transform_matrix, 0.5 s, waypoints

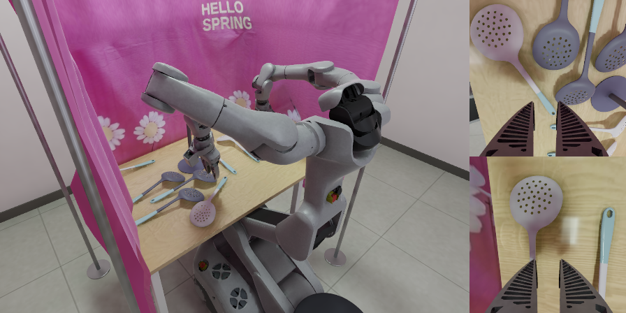R 600 -318 61, 12 -13 -98, -4 99 -14, 43. L 449 123 111, 14 -25 -96, 99 7 13, 43. Camera -391 696 897, 63 -53 -57, -64 -77 0
right matrix: -0.992 -0.044 0.122 0.600 -0.060 0.989 -0.134 -0.318 -0.114 -0.140 -0.983 0.061; gripper: 0.043
left matrix: -0.033 0.989 0.142 0.449 0.966 0.068 -0.250 0.123 -0.257 0.128 -0.958 0.111; gripper: 0.043

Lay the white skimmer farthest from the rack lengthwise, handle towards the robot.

right matrix: -0.999 0.000 0.033 0.584 -0.006 0.984 -0.176 -0.355 -0.033 -0.176 -0.984 0.071; gripper: 0.044
left matrix: -0.033 0.989 0.143 0.449 0.966 0.068 -0.250 0.123 -0.257 0.129 -0.958 0.111; gripper: 0.044
